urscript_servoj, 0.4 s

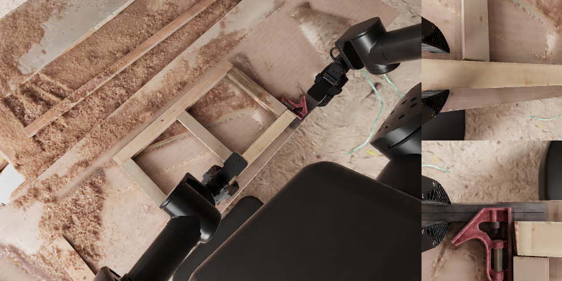R joints -10 -81 64 -74 3 -7 31, 190 -589 13, 0 0 -100, 100 -1 0, 23. L joints -35 12 -88 -94 17 55 -10, 236 -154 20, 6 -47 -88, -100 1 -7, 52. Camera 139 22 940, 23 -24 -94, -73 -69 0
servoj([-0.1659, -1.4093, 1.1091, -1.2995, 0.0588, -0.1253, 0.5324]) # right
rq_move(199) # right
servoj([-0.6119, 0.2121, -1.5365, -1.6399, 0.2984, 0.9644, -0.1812]) # left
rq_move(129) # left

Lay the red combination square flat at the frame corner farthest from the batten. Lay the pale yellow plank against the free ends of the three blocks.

servoj([-0.1660, -1.4078, 1.1088, -1.2901, 0.0622, -0.1426, 0.5225]) # right
rq_move(255) # right
servoj([-0.6069, 0.2832, -1.4692, -1.8553, 0.3529, 1.1244, -0.1466]) # left
rq_move(120) # left
